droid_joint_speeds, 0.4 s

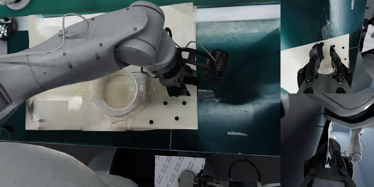R joints 55 61 -91 -78 -158 57 -78, 40 -163 2, 15 98 -10, -6 11 99, 2. L joints 33 -99 -11 -61 37 -33 -67, 271 -175 33, -24 -32 -92, -97 17 19, 17. Camera 149 -201 721, 15 21 -97, 4 -98 -20

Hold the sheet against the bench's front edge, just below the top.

[0.10, 0.29, 0.20, 0.09, -0.04, 0.00, -0.34, 1.00, -0.01, 0.00, 0.01, 0.00, -0.01, 0.01, 0.00, 0.85]
